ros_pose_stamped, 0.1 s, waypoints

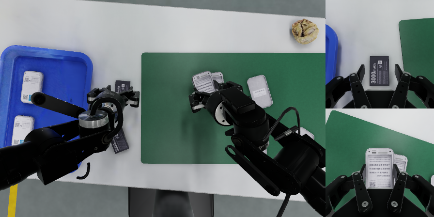R 381 -86 64, 42 17 -89, 37 -93 -1, 59. L 369 171 35, 42 -2 -91, -4 -100 0, 67. Camera 307 31 695, 1 1 -100, 4 -100 -1
right_pose: {position: {x: 0.3807, y: -0.0861, z: 0.0642}, orientation: {x: -0.955, y: -0.182, z: -0.230, w: 0.047}}
right_gripper: {position: 0.0594}
left_pose: {position: {x: 0.3689, y: 0.1707, z: 0.0352}, orientation: {x: 0.976, y: -0.021, z: 0.216, w: 0.006}}
left_gripper: {position: 0.0666}

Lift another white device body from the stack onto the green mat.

right_pose: {position: {x: 0.3187, y: 0.0050, z: 0.0600}, orientation: {x: -0.890, y: -0.378, z: -0.237, w: 0.097}}
right_gripper: {position: 0.0495}
left_pose: {position: {x: 0.3679, y: 0.1727, z: 0.0347}, orientation: {x: 0.977, y: -0.021, z: 0.210, w: 0.003}}
left_gripper: {position: 0.0660}
